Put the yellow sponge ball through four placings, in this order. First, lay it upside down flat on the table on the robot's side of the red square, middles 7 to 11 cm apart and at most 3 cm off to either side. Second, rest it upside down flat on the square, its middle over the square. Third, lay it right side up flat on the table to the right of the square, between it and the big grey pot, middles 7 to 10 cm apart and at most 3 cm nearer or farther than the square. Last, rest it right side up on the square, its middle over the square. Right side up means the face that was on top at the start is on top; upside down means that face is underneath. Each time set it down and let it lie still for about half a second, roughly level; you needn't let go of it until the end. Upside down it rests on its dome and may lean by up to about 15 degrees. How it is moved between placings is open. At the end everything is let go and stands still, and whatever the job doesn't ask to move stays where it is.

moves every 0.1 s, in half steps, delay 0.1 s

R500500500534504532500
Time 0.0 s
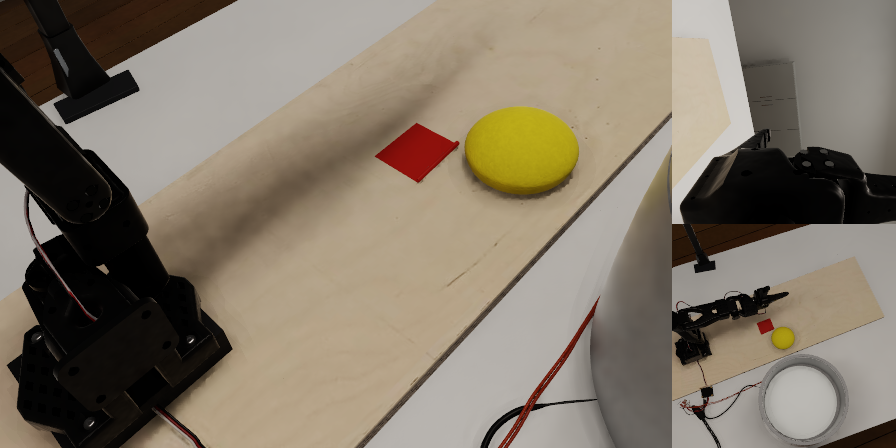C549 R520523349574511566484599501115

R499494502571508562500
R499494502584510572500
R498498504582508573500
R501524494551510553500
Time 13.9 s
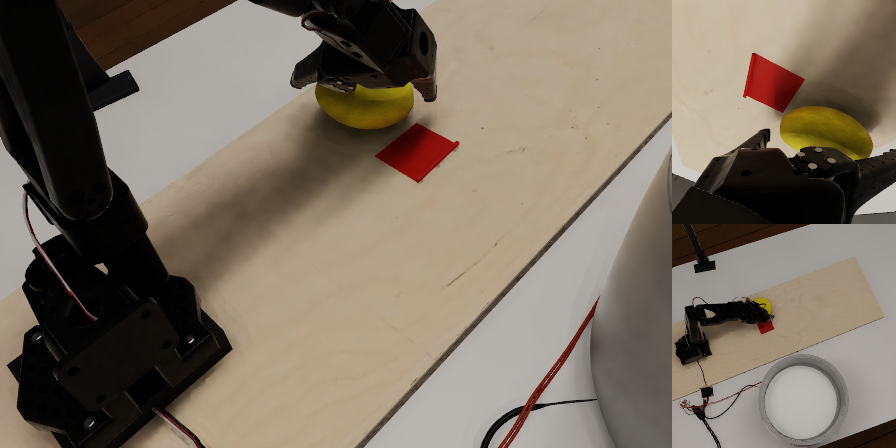C549 R507573343539583539590475463094

R492502503500498500491
R483504504500494500491
R485504500500496500482
R490504498500498500486
R496502500501498498460
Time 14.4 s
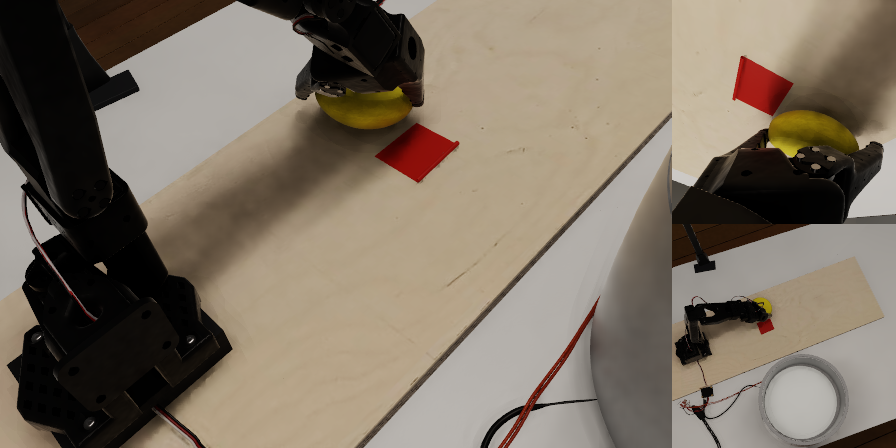C549 R504575343537585538591475467079

R497498501503500499460
R500498500501500498469
R500498500500500500469
R501498498500502500469
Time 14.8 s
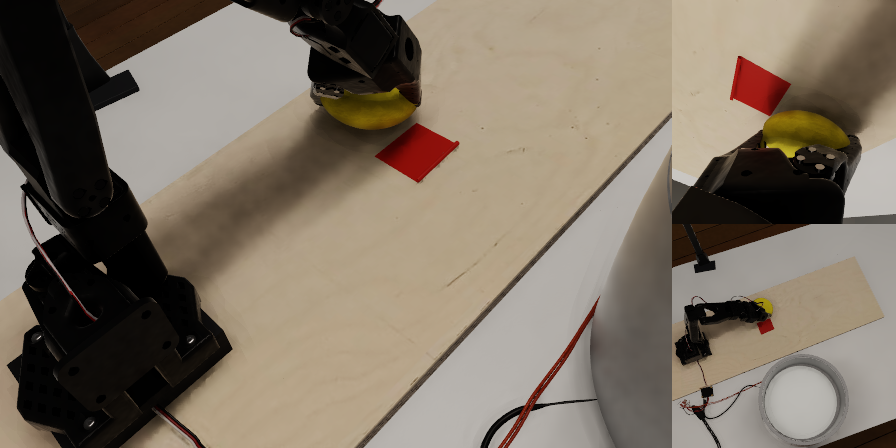C549 R504575344537584539591475467067

R496484489503502497490
R494470478504504495490
R489476456503510497490
R484486436503516499490
R489496445501514498490
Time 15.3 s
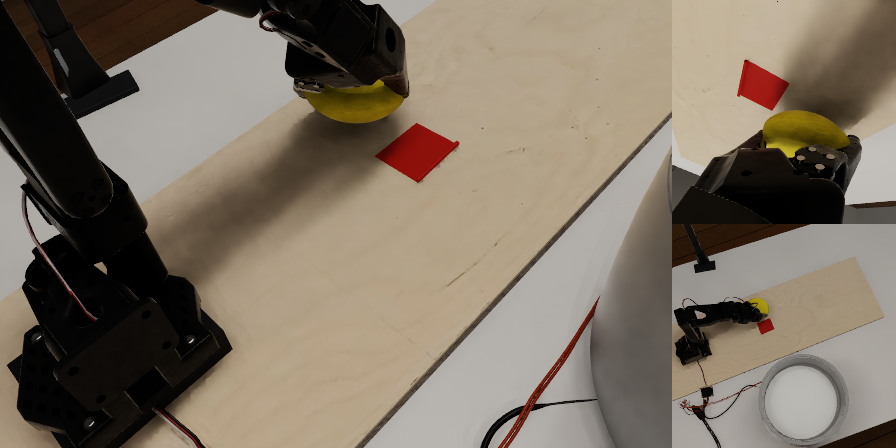C549 R501570339540582541590474465067

R491500446503516499490
R488502438503520497490
R488504438502520496490
R495502463501514498490
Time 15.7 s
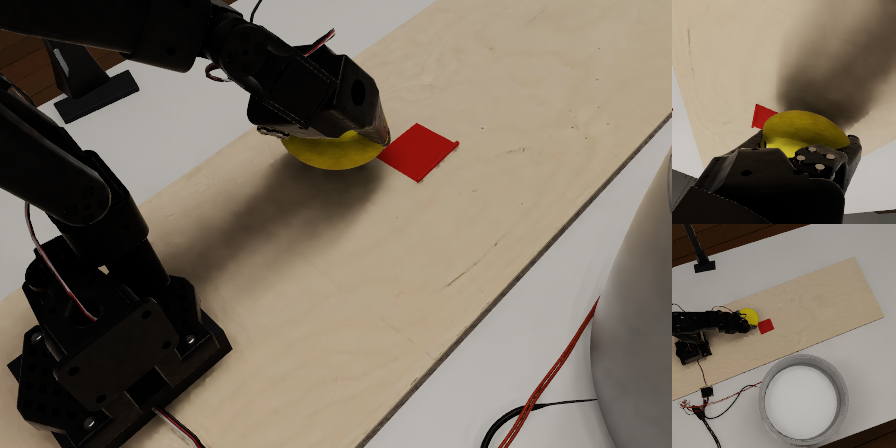C549 R497570327545582536585473455067

R498504471503512497490
R497506468503514497490
R494508469501514498490
R496506474501512498490
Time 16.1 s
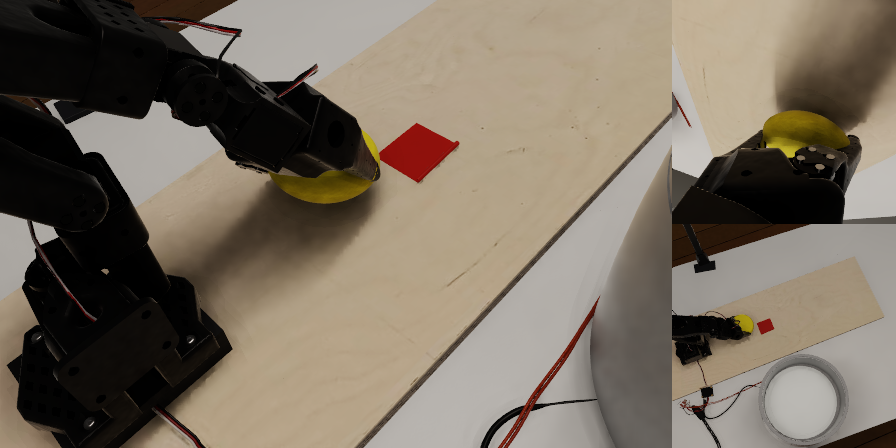C549 R496571321548581534581473449067

R499506478501510498490
R501504483501508498490
R500508489501506498490
R501510492501506498490
